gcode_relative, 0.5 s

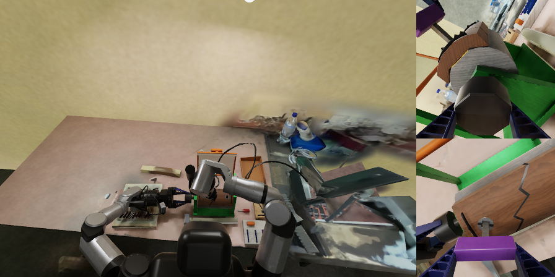R 367 -16 218, 33 -1 -94, -44 -88 -14, 60. L 405 72 105, 0 -100 1, -45 -1 -89, 54. Camera -91 -22 1077, 70 -1 -71, 2 -100 3

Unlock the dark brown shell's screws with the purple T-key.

T1 G91 G1 X-0.5 Y0.6 Z-0.8 A-11.2 B3.8 C33.2 S43.6
T2 G91 G1 X0.0 Y0.0 Z0.0 A0.0 B0.0 C0.0 S29.7
